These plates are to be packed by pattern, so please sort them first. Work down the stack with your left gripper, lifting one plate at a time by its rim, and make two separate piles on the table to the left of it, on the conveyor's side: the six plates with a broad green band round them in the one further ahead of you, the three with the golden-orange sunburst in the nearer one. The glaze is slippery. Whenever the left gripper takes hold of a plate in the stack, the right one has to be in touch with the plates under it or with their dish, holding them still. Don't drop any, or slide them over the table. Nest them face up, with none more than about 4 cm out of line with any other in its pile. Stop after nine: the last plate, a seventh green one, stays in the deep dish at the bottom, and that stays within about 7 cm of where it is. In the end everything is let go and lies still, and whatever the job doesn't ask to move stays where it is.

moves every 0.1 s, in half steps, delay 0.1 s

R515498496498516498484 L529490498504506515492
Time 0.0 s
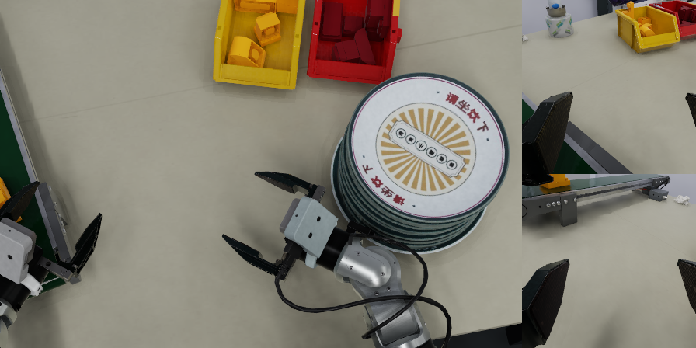C569 R492710319412512547545489588082e550712253 L445704327542513590590502457082e440707237

R529498492495534495484 L555480495506510529492
R542494488493544495475 L590468494510518546482
R546490490493546495482 L604464492513520554486
R556492487491546493475 L614462491514524558481
R563496482489546492483 L612462491516524559488
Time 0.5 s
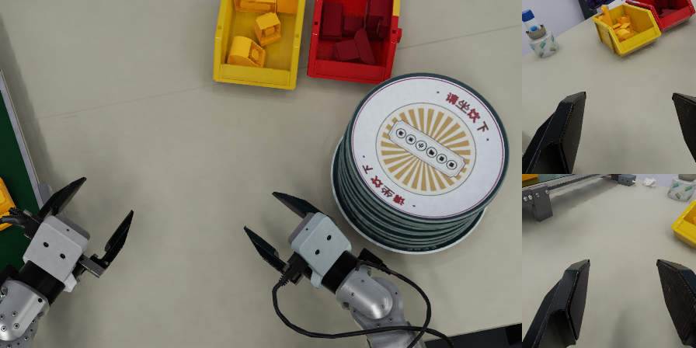C569 R500710318430518569569492572043e551714246 L465697326549520585579532447057e439705240

R585502471481540491477 L611472489516524559484
R602506461475536491485 L607480486517524557489
R626512450467528489482 L603488486517526557487
R635516444465522491489 L599490485519526555492
R646518449467520491490 L597498485519528555490
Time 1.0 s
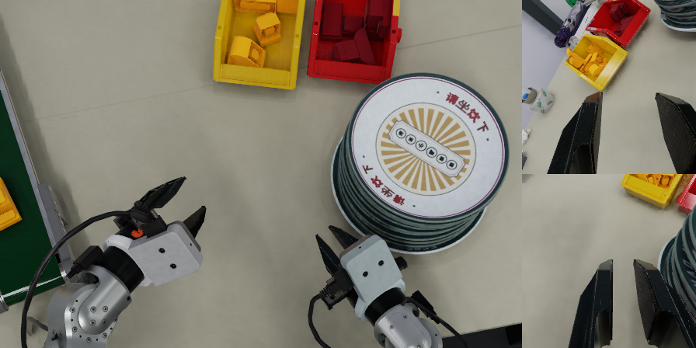C569 R523712310451537579584497554010e556713238 L492690322556531577544568441035e439697252

R647518457470522496495 L595502485519528553493
R649520474480522497494 L593504484519528551492
R649524488486524500500 L591508484519530551495
R621518500496520501500 L591508486521530551494
R594514505498518500500 L586506489524530550500
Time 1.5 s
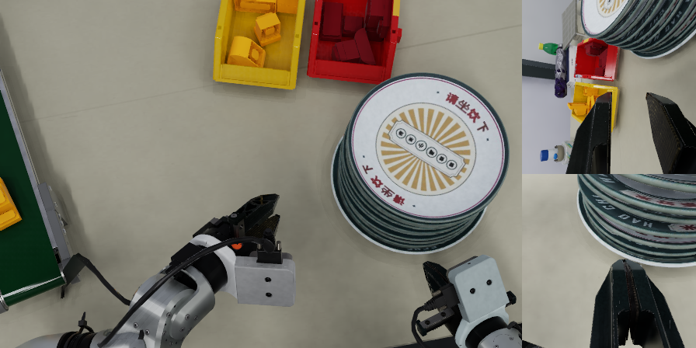C569 R553716305463550578591503541000e565707230 L517690316561542567498585448023e446686267

R556508502500512498500 L583510497522528543494
R533504498499506496500 L576510506519524539500
R514502498 L564512523515516524500
R512504498 L549512537510506514500
R510502497 L525504536506500503500
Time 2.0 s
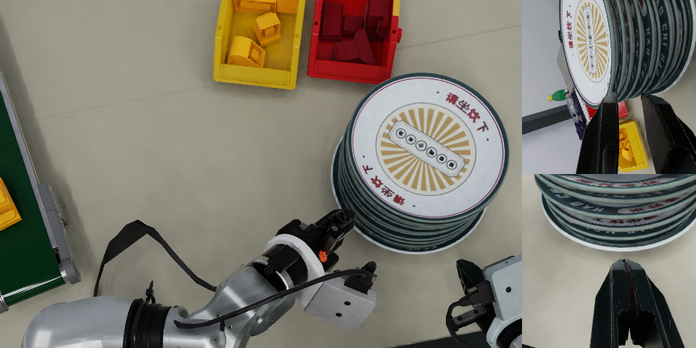C569 R558717306466549580593503538000e566706228 L535695314562551560467586460017e457678275

R510502497 L511490526506498499500
R508502497 L500484516506496497500
R506502497 L501484510506496497500
R504500499 L501482510506496497500
L503482508506498497500
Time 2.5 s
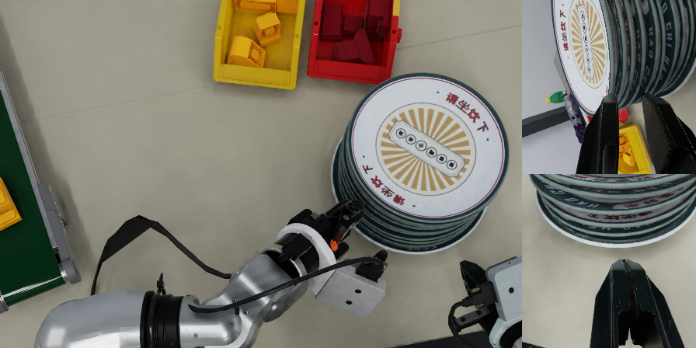C569 R560717306467550580593502537000e567706228 L536696316561551560466586461017e460679275

L503484506
L501488506
L499492504
L500496502
hold
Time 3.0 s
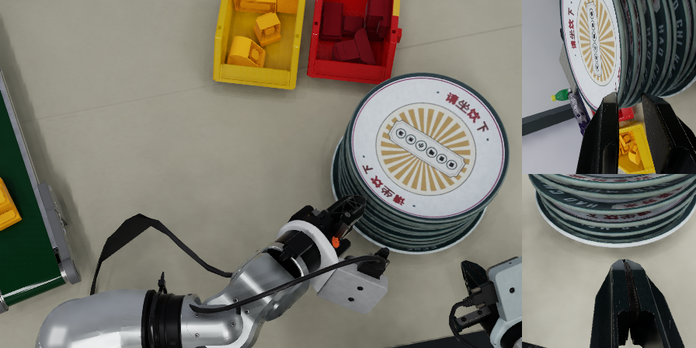C569 R560717306467550580593502537000e567706229 L536694317561549562468587463017e460678275

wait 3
R490500515 L502500500
R482498532 L504500501
R479504537 L506500501
R483514534 L506500501
R489518521 L506502501
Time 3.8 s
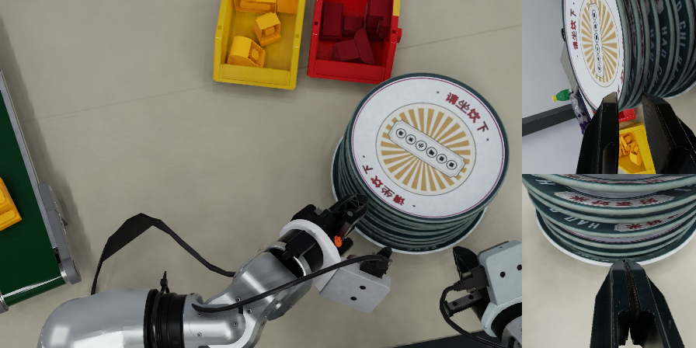C569 R557717311467550580593502537000e566706233 L537694317562549562468587463017e461678276

R492514513 L508502501
R495508505 L508502499
R495504505 L506502501
R495506503 L504502501
R495508503 L504504501
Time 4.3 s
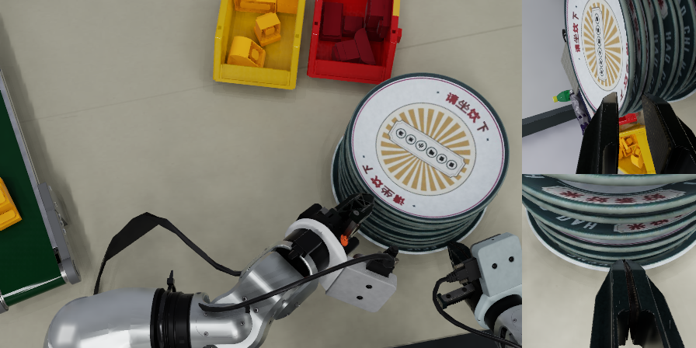C569 R557719313468551580593502536000e566707234 L539694317562549562468587463017e462678276

R495510503 L504504501
R495512503 L504504501498500502500
R496514501 L504504499
R496514501 L502504498
R496508501 L503506496
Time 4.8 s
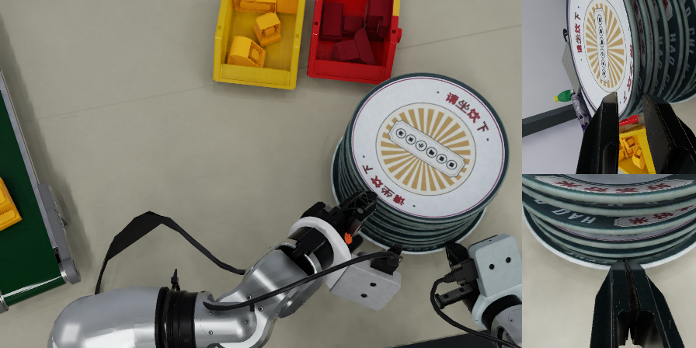C569 R556721313467550580593502537000e565707234 L539693318561549562468587463017e463678276

R496508501 L501506496
R496508499 L501506496
R496508499 L500504498
R496508497 L500504498
R496508497
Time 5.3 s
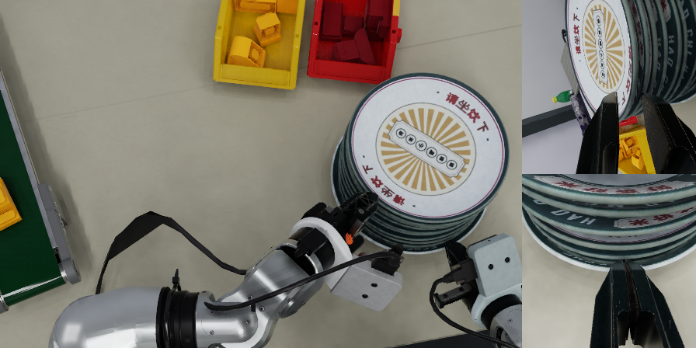C569 R556721313467550581593501537000e565707234 L540694317561549562468587463017e464678276

R496506497
R496506497
R496506497
R496506497
R496506497
R496506497
R496506497
R496506497 L503504505495500505500
R496506497 L509510509490500511500
R496506497 L509510511491500509500
R496506497 L507510511495500505500
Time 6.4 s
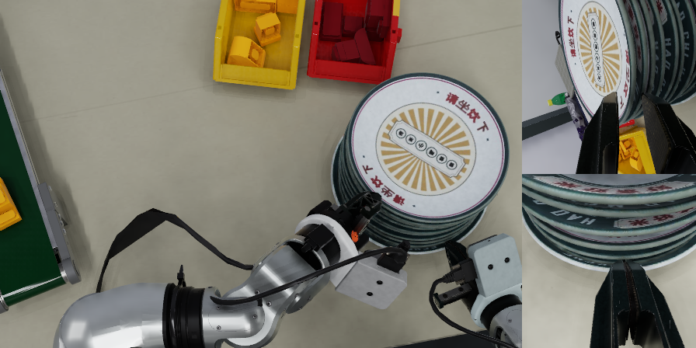C569 R556721313468549581593501537000e565707234 L541695318559554559464584460017e465677276

R496506497 L503508508
R498506498 L505504507
R496506497 L505504507
R496506497 L505502507
R496506497 L505502507
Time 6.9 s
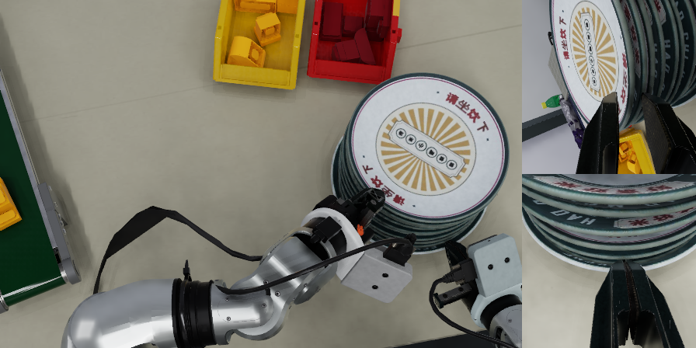C569 R556721313468549581593501537000e565707234 L542697319558556559463583458017e467677277

R496506497 L505504507
R496506497 L505504507
R498506498 L505502509
R496506497 L505502509
R496506497 L505502507
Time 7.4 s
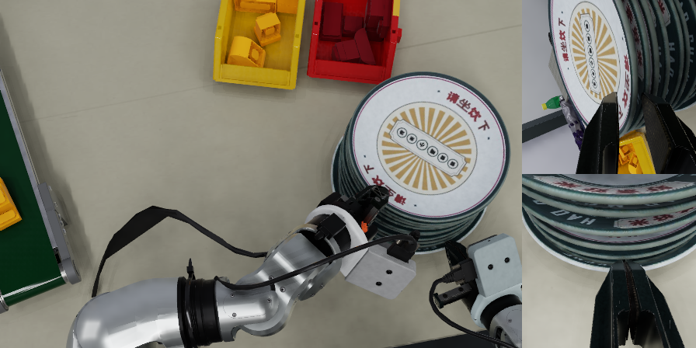C569 R556721313468549581593501537000e565707234 L543698320559556559463583459017e469677277

R496506497 L505502507
R496506497 L503504506
R496506497 L502502502500500500484
R496506497 L500502502498500500484
R496506497 L500498502500498498494
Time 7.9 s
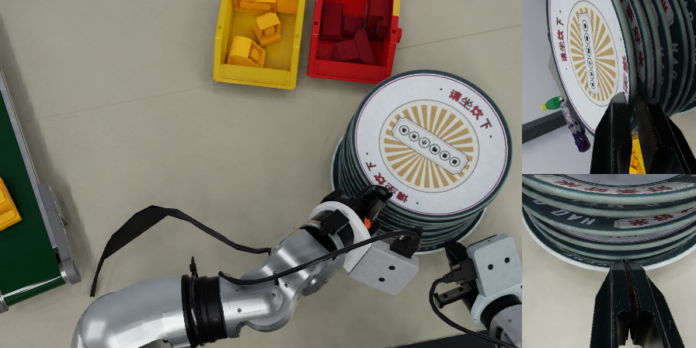C569 R556721313468549581593501537000e565707234 L544698321559556559463583459007e469677277

R496506497 L500498502500498498494
R496506497 L500498502500500498494
R496506497 L496484497
R496506497 L495472495503500496494
R496506497 L487462488505500495494
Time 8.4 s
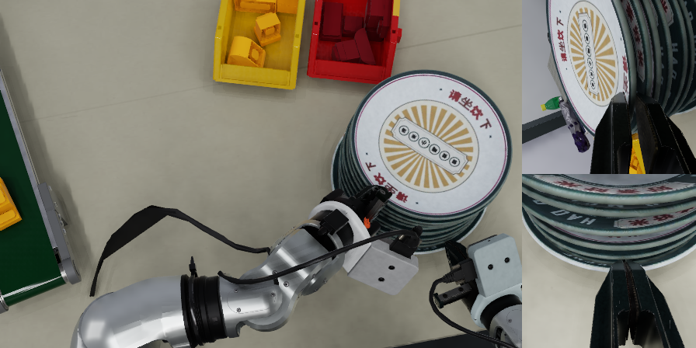C569 R556721313468549581593501537000e565707234 L543698321558557558462582458007e469677277

R498506498 L486454484509500491494
R496506497 L492456487509500491494
R496506497 L497464494509500493494
R496506497 L502472500509500495495
R496506497 L501474504509500495495
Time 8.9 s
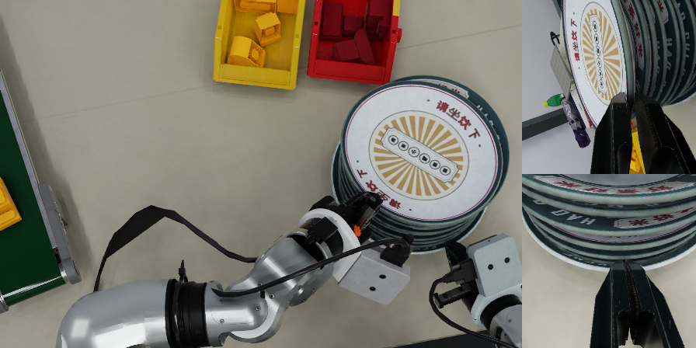C569 R556721313468549581593501537000e565707234 L541694318559555559464583458007e466676277

R496506497 L503476506509500495495
R496506497 L503476506509500495495
R496506497 L503478506509500495495
R496506497 L503478506509500495495
R496506497 L503482505506500497495
R496506497 L502486502
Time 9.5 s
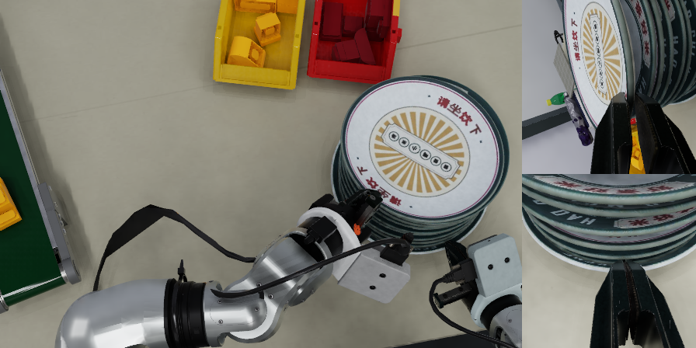C569 R556721313468549581593501537000e565707234 L541692319560553560465585460007e466675277

R496506497 L500494500
R496506497
R496506497
R496506497
R496506497
R496506497 L477480489503500496495
R496506497 L455460478505502495495
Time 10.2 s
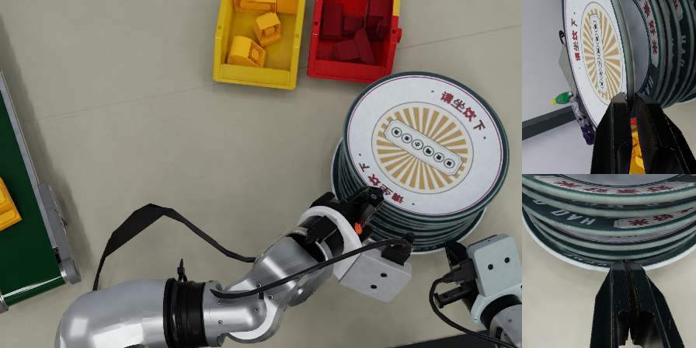C569 R556721313468549581593501537000e565707234 L540690318561551561466586462007e462675276

R498506498 L427454456507504493495
R496506497 L415460440505508495495
R496506497 L405490429503512496495
R496506497 L399514428501512496495
R496506497 L402546420498514500495
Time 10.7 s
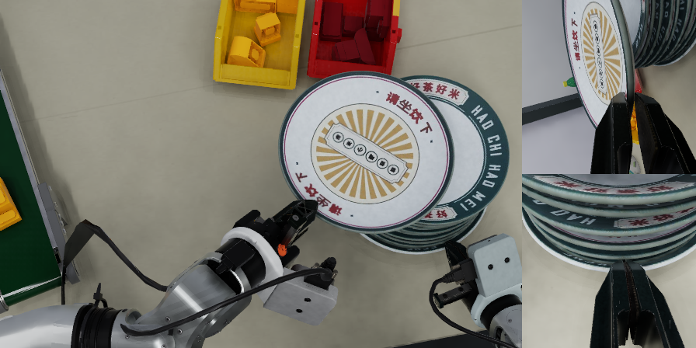C569 R556721313468549581593501537000e565707234 L517684310562547563469588465007e443674265

R496506497 L402556420500514500495
R496506497 L404558418502518498495
R496506497 L402562420500518498495
R496506497 L416558420501520496495
R496506497 L419558426499518494495
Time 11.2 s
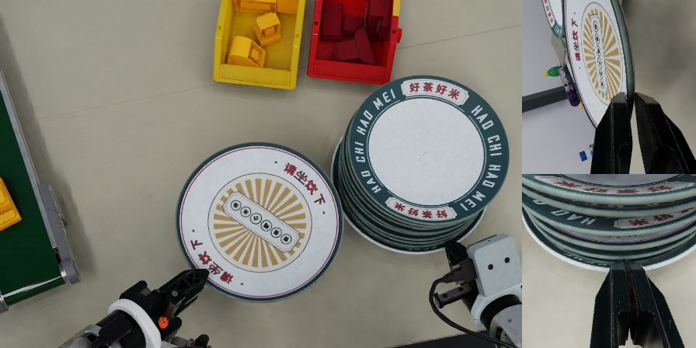C569 R556721313468549581593501537000e565707234 L490700294563549560465587467007e424671236

R496506497 L423564441499514492495
R496506497 L426576450497508490495
R496506497 L429590456495502491495
R496506497 L427598458493500495495
R496506497 L448588467493498495495
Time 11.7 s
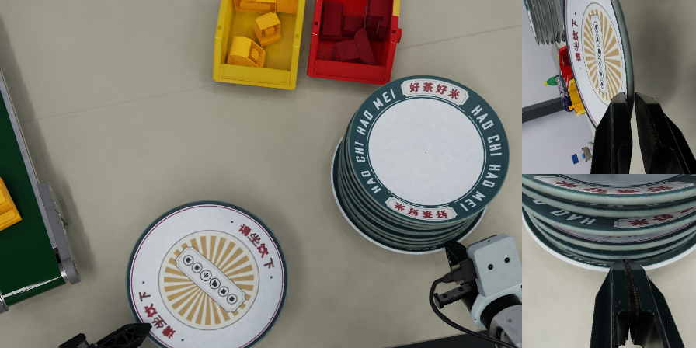C569 R556721313468549581593501537000e565707234 L475714284570544556465590474007e425662227

R496506497 L463580473492496497495
R498506498 L478564481492494499495
R496506497 L486554486490494499495
R496506497 L491536489490494499515
R496506497 L494524487490494497515
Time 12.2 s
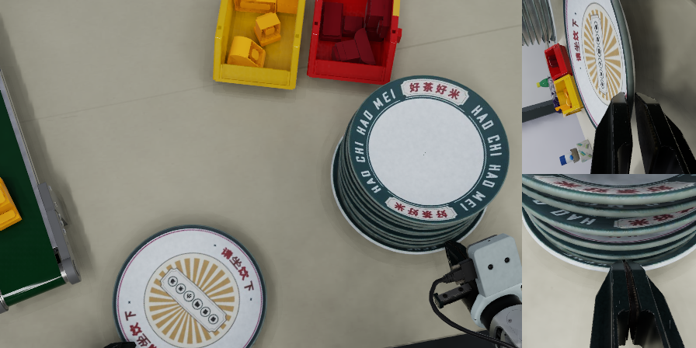C569 R556721313468549581593501537000e565707234 L471724282571542556466591476009e423670227

R496506497 L492522485488494500511
R496506497 L492522485488494500500
R496506497 L494522485486494500500
R496506497 L494522485486494500500
R496506497 L494518487488494498500
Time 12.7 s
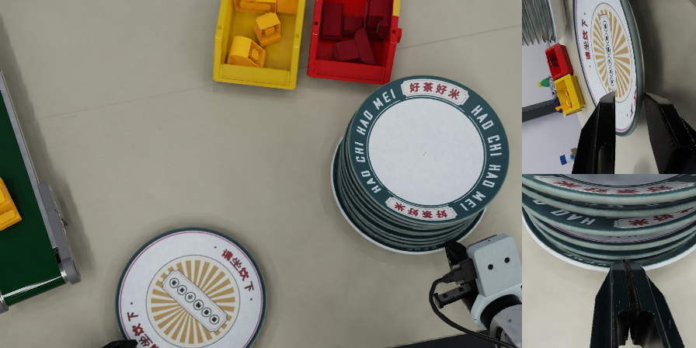C569 R556721313468549581593501537000e565707234 L471725281571543556465590474020e423671227

R496506497 L495512491492496499500
R496506497 L497508494
R496506497 L501504496
R496506497
R496506497
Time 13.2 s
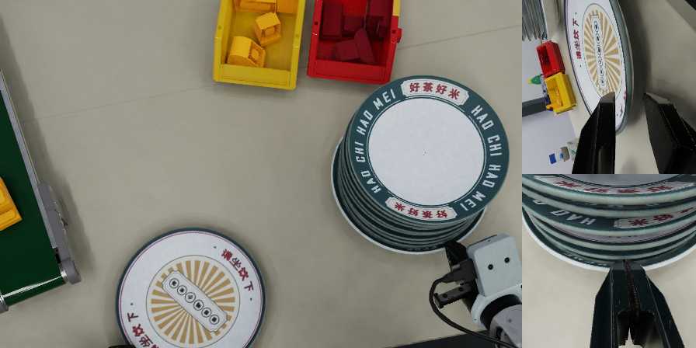C569 R556721313468549581593501537000e565707234 L470727280570545556466589470020e423671227

R496506497
R496506497
R496506497
R496506497
R496506497
R496506497
R496506497
R496506497
R496506497 L494494497
R496506497 L489488492
R496506497 L478480485
R496506497 L473478478
R496506497 L490480486
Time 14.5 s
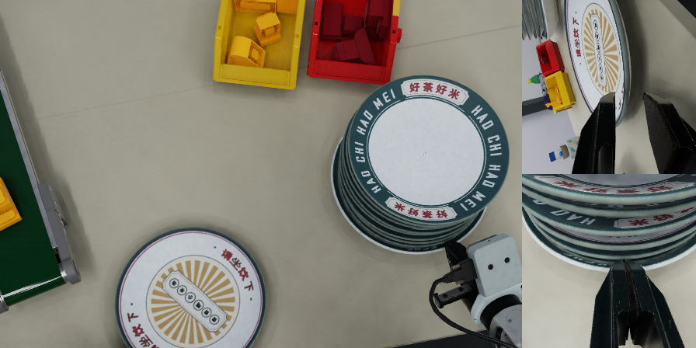C569 R556721313468549581593501537000e565707234 L467724278569545556466589470020e424668226

R496506497 L506482499
R496506497 L543474522500498498500
R496506497 L569466540500496502500
R498506498 L599454556502494502500
R498506498 L615448562502494500500
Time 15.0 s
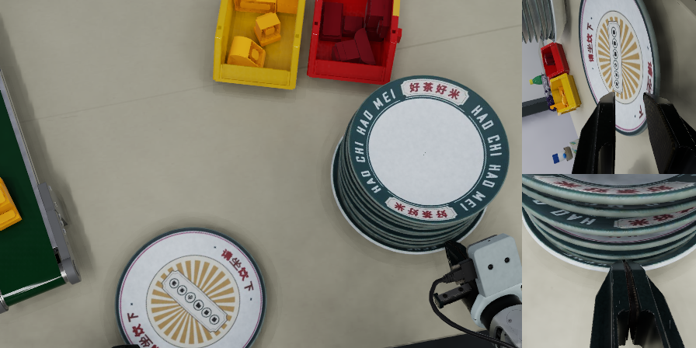C569 R556721313468549581593501537000e565707234 L477719282569546556466589469020e424669229

R496506497 L620446565500494500500
R496506497 L616446566500492502500
R496506497 L612448564497492504500
R498506498 L609452561497492506500
R496506497 L605458561497490508500
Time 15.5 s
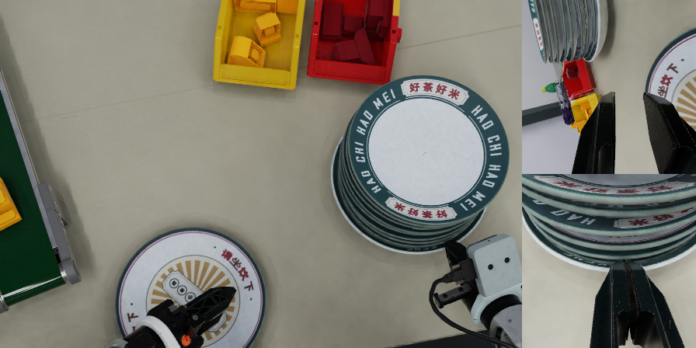C569 R556721313468549581593501537000e565707234 L506707297569545557469589467020e431688244

R496506497 L602462564497488510500
R496506497 L601462570497486508500
R496506497 L601460572499486508500
R496506497 L584466568499486506500
R496506497 L573468560501490504500
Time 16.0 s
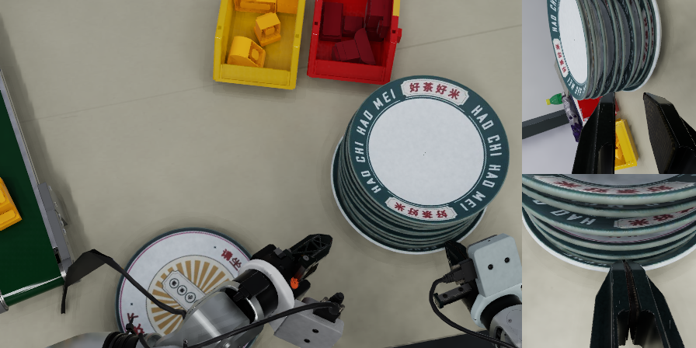C569 R556721313468549581593501537000e565707234 L532698309564550558466587463020e454693268

R496506497 L549486553502490500500
R496506497 L542498544504494501500
R496506497 L522498529506496499500
R496506497 L512488516506500499500
R496506497 L505482507506502497500
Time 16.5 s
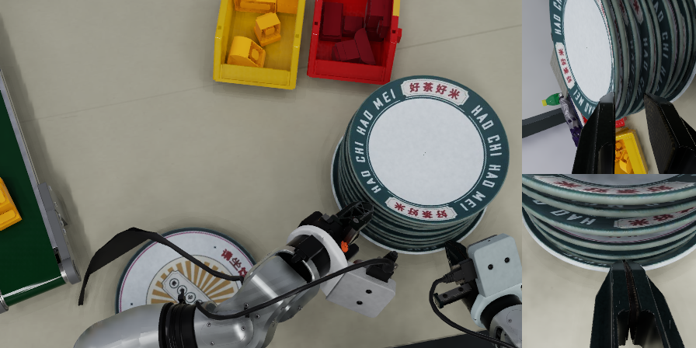C569 R556721313468549581593501537000e565707234 L539700316561552560466585460020e465690272

R496506497 L505480507506500497500
R496506497 L505478507506500497500
R496506497 L503478506506498497500
R496506497 L503480506506500497500
R496506497 L503486505
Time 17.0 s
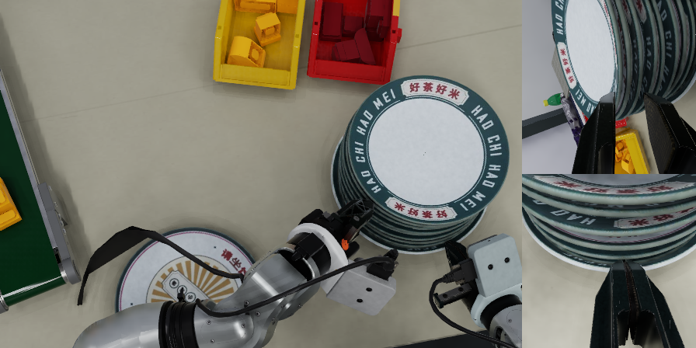C569 R556721313468549581593501537000e565707234 L539699317561551561467586461020e465690273

R496506497 L504490501
R496506497 L500496502
R496506497 L500498500
R496506497
R496506497
R496506497 L508500503493500507500
R496506497 L515498508488500515500
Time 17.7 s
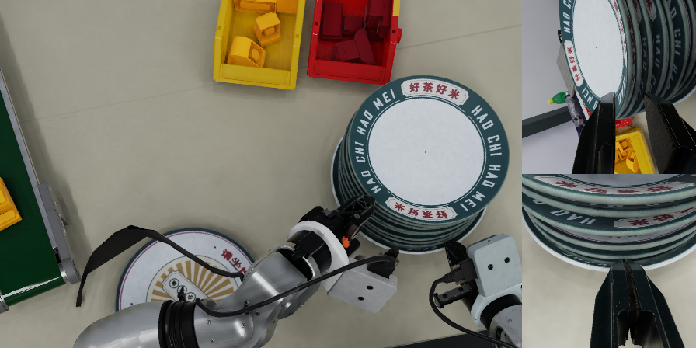C569 R556721313468549581593501537000e565707234 L540697318561550561467587463020e466689273

R496506497 L515506510486500512500
R496506497 L507516509489498507500
R496506497 L503518506494498501500
R496506497 L503514506
R496506497 L505512505
